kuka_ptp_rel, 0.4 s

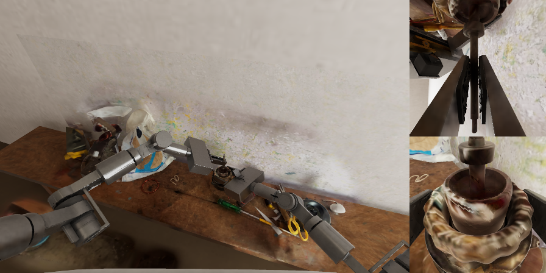R joints 131 -76 -135 -58 78 22 -45, 645 -84 76, 67 64 -37, 68 -73 -1, 79. L joints -131 -99 138 -54 -68 44 -126, 645 -78 158, 19 -84 -51, 98 22 0, 7. Torso joints 29. Base. Camera 59 0 809, 76 0 -65, 1 -100 0

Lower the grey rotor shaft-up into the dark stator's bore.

R: GRIP(38.7)
L: PTP_REL {A1 -0.46, A2 0.52, A3 1.84, A4 1.01, A5 -2.62, A6 -1.64, A7 1.14}
L: GRIP(0.0)
